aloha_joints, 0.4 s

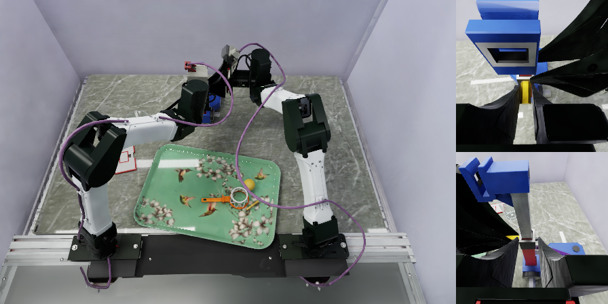R joints 16 135 100 34 -69 0, 501 18 185, 6 100 -1, 100 -6 -3, 30. L joints -40 110 71 21 -34 -11, 473 39 171, 96 -6 -26, -6 -100 0, 16. Camera -197 -38 878, 53 -2 -85, -1 -100 1
[-0.698, 1.916, 1.242, 0.364, -0.592, -0.185, 0.18, 0.286, 2.355, 1.737, 0.588, -1.199, -0.005, 0.35]

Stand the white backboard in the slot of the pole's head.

[-0.716, 1.866, 1.196, 0.354, -0.615, -0.205, 0.36, 0.220, 2.279, 1.661, 0.602, -1.280, -0.011, 0.36]
